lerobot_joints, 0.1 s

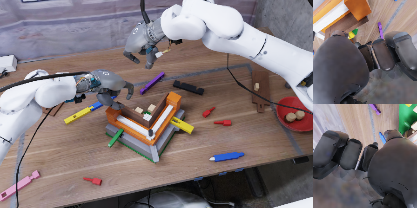R joints 12 -38 -61 -105 -29 -1 61, 591 12 307, 16 -15 -98, -79 -61 -4, 24, tips -31 -141 247, -30 -175 249, -8 -135 151, 11 -139 143, 32 -146 135. L joints 13 55 48 -96 19 -27 -39, 541 88 188, -12 -25 -96, 79 -61 6, 26, tips -21 149 240, -20 182 239, 0 141 147, 18 144 139, 35 150 128. Camera 48 86 883, 55 -12 -83, -21 -98 0
{"right_j1.pos": 12.0, "right_j2.pos": -37.6, "right_j3.pos": -61.1, "right_j4.pos": -105.4, "right_j5.pos": -29.4, "right_j6.pos": -0.6, "right_j7.pos": 61.4, "right_grip.pos": 25, "right_thumb_x.pos": -30.5, "right_thumb_y.pos": -140.6, "right_thumb_z.pos": 246.8, "right_index_x.pos": -29.8, "right_index_y.pos": -175.4, "right_index_z.pos": 249.2, "right_middle_x.pos": -8.2, "right_middle_y.pos": -134.8, "right_middle_z.pos": 151.3, "right_ring_x.pos": 11.0, "right_ring_y.pos": -138.5, "right_ring_z.pos": 142.9, "right_little_x.pos": 32.3, "right_little_y.pos": -146.0, "right_little_z.pos": 135.2, "left_j1.pos": 13.0, "left_j2.pos": 54.9, "left_j3.pos": 47.9, "left_j4.pos": -95.8, "left_j5.pos": 18.6, "left_j6.pos": -26.7, "left_j7.pos": -38.5, "left_grip.pos": 28, "left_thumb_x.pos": -21.3, "left_thumb_y.pos": 149.1, "left_thumb_z.pos": 239.7, "left_index_x.pos": -20.2, "left_index_y.pos": 181.6, "left_index_z.pos": 239.4, "left_middle_x.pos": 0.2, "left_middle_y.pos": 141.2, "left_middle_z.pos": 146.5, "left_ring_x.pos": 17.9, "left_ring_y.pos": 144.5, "left_ring_z.pos": 138.6, "left_little_x.pos": 35.4, "left_little_y.pos": 150.0, "left_little_z.pos": 128.3}

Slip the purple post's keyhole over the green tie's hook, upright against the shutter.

{"right_j1.pos": 12.5, "right_j2.pos": -35.9, "right_j3.pos": -63.7, "right_j4.pos": -102.0, "right_j5.pos": -33.0, "right_j6.pos": -0.3, "right_j7.pos": 60.0, "right_grip.pos": 26, "right_thumb_x.pos": -30.5, "right_thumb_y.pos": -140.6, "right_thumb_z.pos": 246.8, "right_index_x.pos": -29.8, "right_index_y.pos": -175.4, "right_index_z.pos": 249.2, "right_middle_x.pos": -8.3, "right_middle_y.pos": -134.9, "right_middle_z.pos": 151.3, "right_ring_x.pos": 11.0, "right_ring_y.pos": -138.5, "right_ring_z.pos": 142.9, "right_little_x.pos": 32.3, "right_little_y.pos": -146.0, "right_little_z.pos": 135.2, "left_j1.pos": 13.0, "left_j2.pos": 54.9, "left_j3.pos": 47.9, "left_j4.pos": -95.8, "left_j5.pos": 18.6, "left_j6.pos": -26.7, "left_j7.pos": -38.5, "left_grip.pos": 31, "left_thumb_x.pos": -21.3, "left_thumb_y.pos": 149.3, "left_thumb_z.pos": 239.6, "left_index_x.pos": -20.1, "left_index_y.pos": 181.3, "left_index_z.pos": 239.3, "left_middle_x.pos": 0.2, "left_middle_y.pos": 141.2, "left_middle_z.pos": 146.5, "left_ring_x.pos": 17.9, "left_ring_y.pos": 144.5, "left_ring_z.pos": 138.5, "left_little_x.pos": 35.4, "left_little_y.pos": 150.0, "left_little_z.pos": 128.3}
